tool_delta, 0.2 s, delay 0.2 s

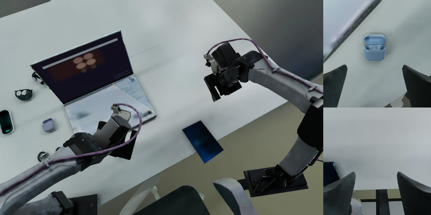R 246 739 387, -9 97 23, 89 -2 45, 66. L -160 742 175, 12 89 44, 96 1 -28, 86. Camera 835, 0 91 41, 100 0 0

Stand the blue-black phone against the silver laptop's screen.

R507496486503505498501 L500500500500500500501
